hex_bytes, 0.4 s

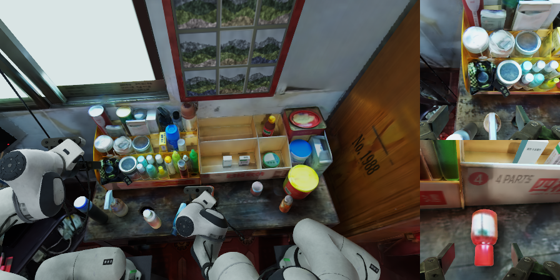R -35 1097 391, 19 80 56, 98 -19 -6, 77. L -477 792 406, -2 89 45, 100 -1 7, 88. Camera 1179, -1 83 55, 100 2 0

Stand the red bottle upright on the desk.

7F17F28DE8008008001E1800800800800800800000
